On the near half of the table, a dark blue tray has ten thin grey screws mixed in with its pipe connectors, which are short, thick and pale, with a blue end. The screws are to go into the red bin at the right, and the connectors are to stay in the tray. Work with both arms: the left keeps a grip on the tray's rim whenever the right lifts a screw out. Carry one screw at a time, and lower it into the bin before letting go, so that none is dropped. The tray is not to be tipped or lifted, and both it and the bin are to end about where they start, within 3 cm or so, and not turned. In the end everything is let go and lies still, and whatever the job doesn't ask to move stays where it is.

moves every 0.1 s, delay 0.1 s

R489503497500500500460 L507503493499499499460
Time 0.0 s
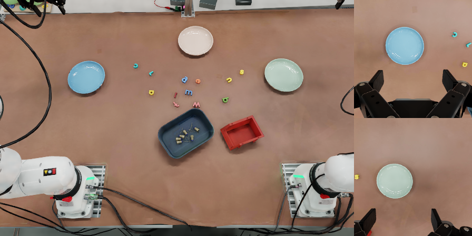C571 R651658408504600495600496497088e643596293 L377659406503600498600498507088e379594287

R477507494500501500460 L514506485497499499460
R464511491500501500460 L522509476496498498460
R455512489501501500460 L529510469495497497468
R451512486502502500463 L532509463494496497483
R465506487502502500469 L524503467496497497493
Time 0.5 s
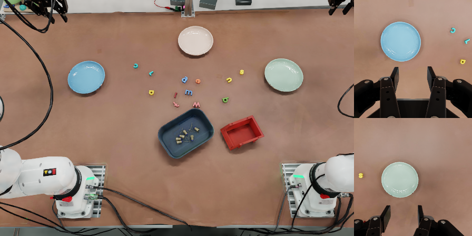C571 R642662407504600493600496497040e642595292 L383663402504600494600497508044e379594287

R467505485502502501484 L523502465496497497500
R466506484503502501500 L524503463495496497500
R460508484503502501500 L528505459494496497500
R465507485502502501500 L524504465496496497500
R463507484502502501500 L525504465496496497500
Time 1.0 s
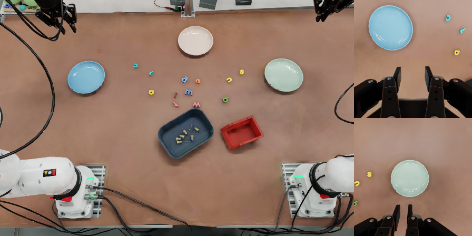C571 R628666403505600494600495497017e639594289 L391666393507599487599495511040e381592282

R461508485502503501500 L526505463495496497500
R457509484502503502500 L528506460495496497500
R465507486502502502500 L523504466496497497500
R464507485502502502500 L524504465496497497500
R462508483502503502500 L525504464495496497500
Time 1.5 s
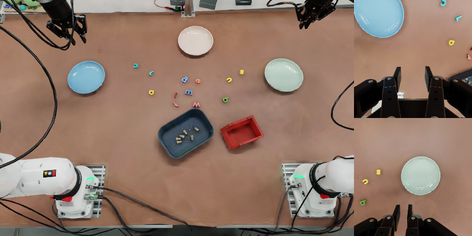C571 R615670399505600494600495496017e637594287 L401670384510598482599493515040e383591277

R457510481502503502500 L528506461495496497500
R465507483502502503500 L523503466496496497500
R464508481502502503500 L524504465496496497500
R464508479502503503500 L525504464495496497500
R460510477502503503500 L527506461495496497500
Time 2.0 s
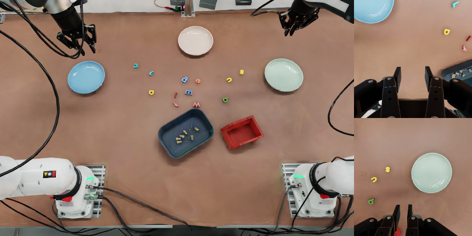C571 R602675395505600495600495495017e635593285 L409674374514596476598491519040e384590273

R467507480502503502500 L522504467496497498500
R466508478502503502500 L522505466496496498500
R465509477502503503500 L524505465496496497500
R462511474502503503500 L527507463495495496500
R469507477501502503500 L521505469496496497500
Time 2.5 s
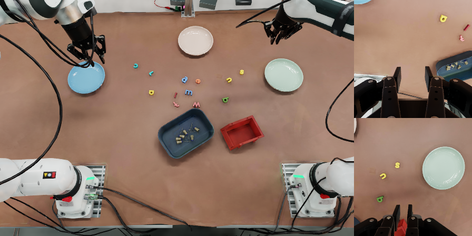C571 R589680389505600496600495493017e634593283 L419678364517594470597489522040e385590270

R469508475501502502500 L521507469496496498500
R468509474502503503500 L523509469497496497500
R464511471502503503500 L527511466496495497500
R471508475502503503500 L521509472498496497500
R472509472501503502500 L521510472498496498500
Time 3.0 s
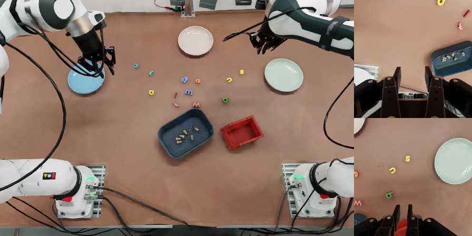C571 R577685381504600496600496492017e632593281 L427683354521591463596488526040e386590267

R471509471501503502500 L522512472497495497500
R468511468501503503500 L525514469496495497500
R474508473501503503500 L520511474498495497500
R475509471502503503500 L520513474498495498500
R474510469502503503500 L521514473498495497500
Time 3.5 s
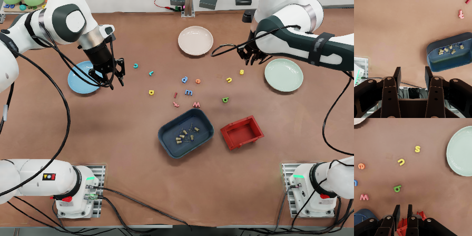C571 R566691372504600496600496491017e630592279 L435689346525587458595487530040e387590266

R471512465502503502500 L524517471497495497500
R477508470501503502500 L519513476498496498500
R477509468501503502500 L519515476497495498500
R478510467501503503500 L520516475497495497500
R475512464501503503500 L523520473496495497500
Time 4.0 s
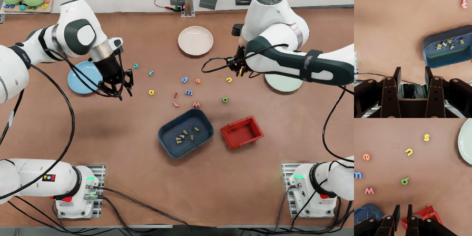C571 R557696363504600497599496490017e629592277 L443696337529584454593487534040e387590265

R481508469501503502500 L518516478497496498500
R481509467502503502500 L519519479497495498500
R480509465502503502500 L521521480496495497500
R478512461502503503500 L523525478495495497500
R483508468501503502500 L519521482496496497500
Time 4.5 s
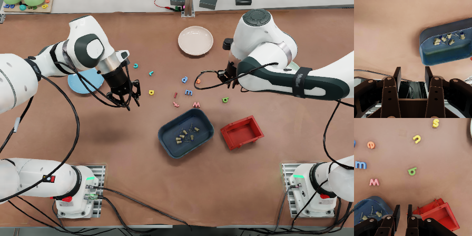C571 R548702352503600498599497489017e628592276 L450703329533581451591486538040e388590265

R483509467501503502500 L520524482495496497500
R482509466501503502500 L521526482495496497500
R478511462501503503500 L523530480494495497500
R482509468501503503500 L519524484495496497500
R482510467501503503500 L518526484495497497500
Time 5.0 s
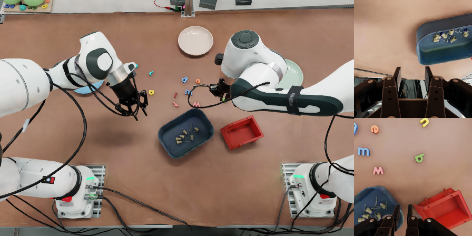C571 R541708340503600498599497488017e627592274 L456713322537577448589486543040e389590269

R481512467501503502500 L519527484495497497500
R478514463501503502500 L521531483495497496500
R481511470500502502500 L518526486496498496500
R480513470 L517527486496498496500
R480514472500502502500 L515525487496498496500
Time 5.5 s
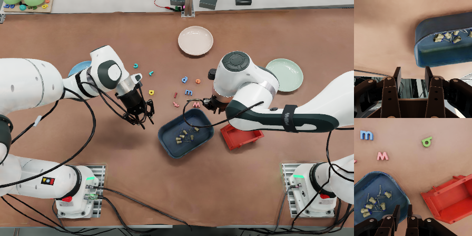C571 R534713328502600499599498486017e625592272 L462723316540573444587488547040e392592277

R479515473500503502500 L515524488496498496500
R481514476 L513521490497498496500
R484512480 L511518491498498496500
R487510485 L510515493499499497500
R489508489 L509513493499499497500
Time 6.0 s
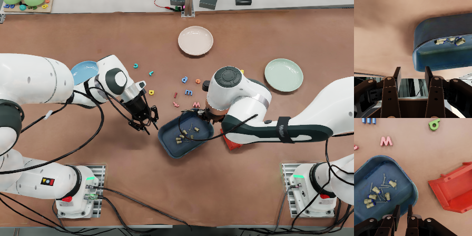C571 R528717318501600498599499485017e623593273 L466730312543569442586488550040e393594284

R491507491 L508510494
R492506493 L508509495500499497500
R492505494 L507508496
R492505494 L506507496
R492505494 L506508496500499497500
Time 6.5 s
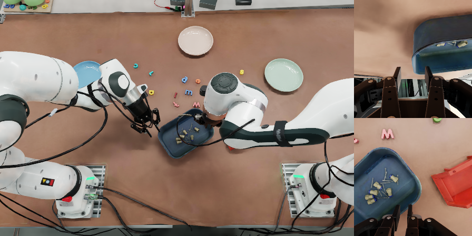C571 R526719315500600498599499484017e622593274 L468734310545567441585488551040e394596288

R492505494 L506507496
R494504496 L505506496
R495503499 L504505497
R496502500 L504503498
R496501501 L504502498
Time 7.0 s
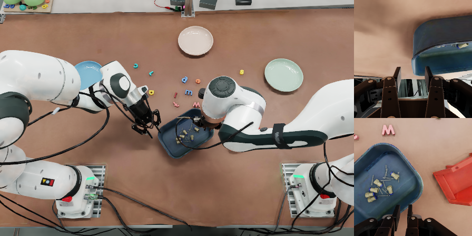C571 R525720313500600498599499484017e621593275 L468735310545567441585488551040e395596289

R496501501 L504501499
R496501501 L504501499
R496501501 L503501499
R496501501 L503501499
R497501500 L503501499
R498501500 L503501499
L503501499
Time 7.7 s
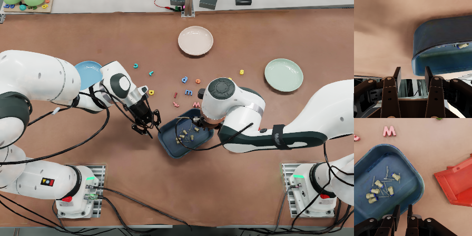C571 R524721313500600499599500484017e621594275 L469735310546566441585488551040e395596289

L503502498
L501502498
L500501498
hold
hold
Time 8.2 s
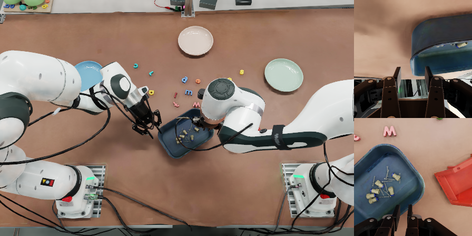C571 R524721313500600499599500484017e620594275 L469736309547566441585486551040e395596290

hold
R496508502501501500494 L504506495
R493516503501501500494 L508512490500501500500
R488529505500500500494 L511517485
R485538505 L512519484
R485535505 L510516487
R485533506 L508513490
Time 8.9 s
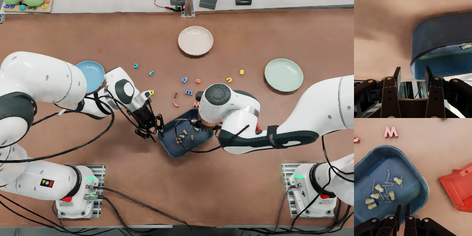C571 R522728314500600502599500484011e617596280 L472740305546567441585486551040e397598291

R487528506 L507510492
R488523506 L507508494
R491518505 L506506495
R493514505 L505505496
R495511505 L504504497
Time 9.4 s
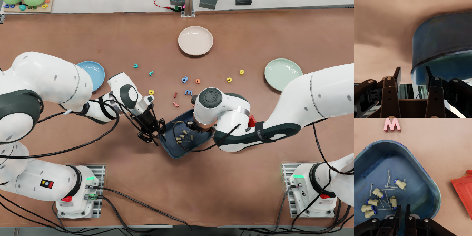C571 R519739315500600500599500484011e611601289 L474744302546566441585486551040e399599294

R496509505 L504504498
R496508504 L504504498
R496507504 L504503498
R496507504 L505504497
R497508504 L505504496
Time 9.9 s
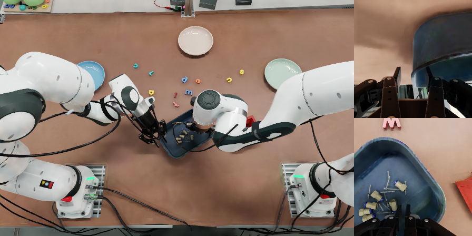C571 R518743315500600500599500484011e609603292 L475745301546567441585486551040e399600295

R497505504 L505504497
R497503504 L504502498
R497500504 L503501500
R497499504 L502500501
R498499504 L502500501
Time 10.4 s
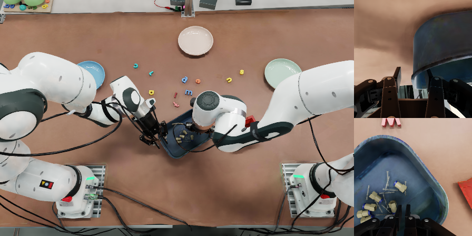C571 R518745315500600500599500484011e608604293 L476746300546567441585486551040e400600296

R498499504 L502500501
R498499505 L502500501
R498499505 L502500501
R498499505 L502500501
R498499504 L502500501
R498499504 L502500501
R498499503 L502500501
R499500502 L502500501
L502499501
L502499501
L501499501500500500460
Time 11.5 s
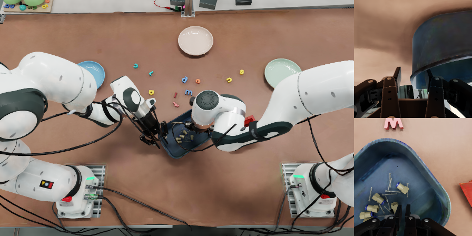C571 R517744316500600500599500484011e607604293 L476746300546566441585486551040e400601296

L500500501499500500460
L500500500499500500461
L500500500499500500476
L500500500500500500491
L500499500500500500495
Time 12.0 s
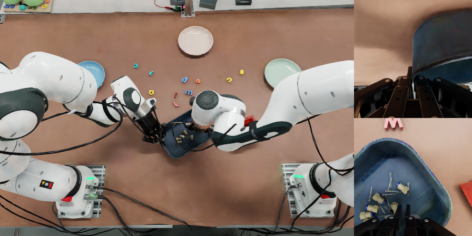C571 R517745316500600500599500484011e607604293 L476746300546566441585486551005e400601296

L500499500500500500495
L500499500500500500495
hold
hold
hold
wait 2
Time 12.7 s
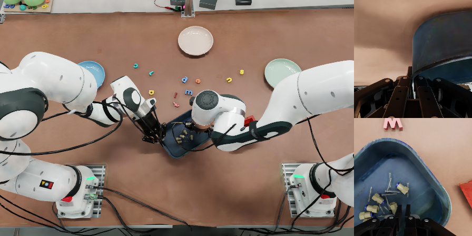C571 R517745316500600500599500484011e607604293 L476746300546566441585486551005e400601296

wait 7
R500505500
R499511500
R499518499
R498522499500502500500
R496522498
R494520499
R494516499
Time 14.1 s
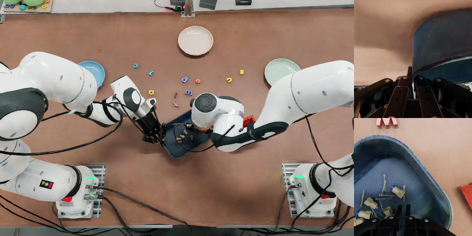C571 R519750316503600500599498483011e605606295 L477746300546566441585486550005e400601296

R494513500
R494510500
R495509500
R496509499
R496508499
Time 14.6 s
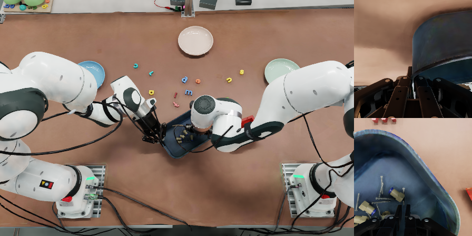C571 R519754316503600500599497483011e603608297 L477746300546566441585486550005e400601296

R495507499
R495505499
R495503499
R495502500
R495501500
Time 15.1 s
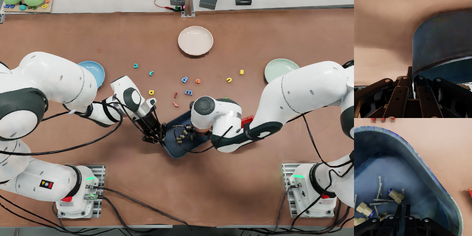C571 R519756316503600500599497483011e602609297 L477746300546566441585486551005e400601296

R495501500
R495502500
R495502499
R496502499
R496502499
R496502499
R496502499
R496502499
R497502499
R499502499
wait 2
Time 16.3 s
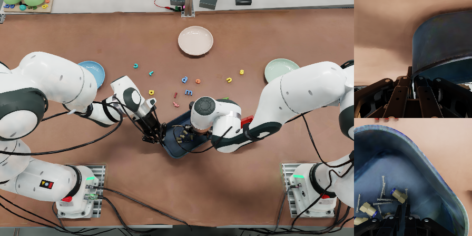C571 R517756316501600500598499482011e602609297 L477746300546566441585486551005e400601296

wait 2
R502499499
R502499499
R502499499
R502499499
R502499499
R502500499
R503501499
R502501500
R502502500
R501502501
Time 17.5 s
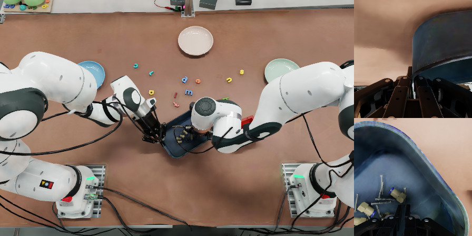C571 R518757316501600500598499482011e601610297 L477746300546566441585486551005e400601296

R501503501
R501504501
R500504501
R500505500
R499505500
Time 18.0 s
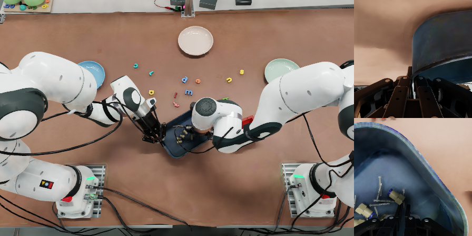C571 R518757316501600501598499482011e601610297 L477746300546566441585486551005e400601296

R499504500
R499503500
R499503500
R499503500
R499503500
R499503500
R499503500
R499503500
R499503500
R499503500
R499503500
R499503500
R499503500
R499503500499500500489
R499503500499500500489
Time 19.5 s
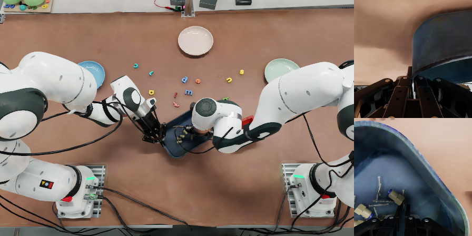C571 R518758316501600501598500482011e601610298 L477746300546566441585486551005e400601296

R499503500499500500489
R500502500
R500502500
R500502500
R500496500
R500489499
R500477499
R500464499
R500451499
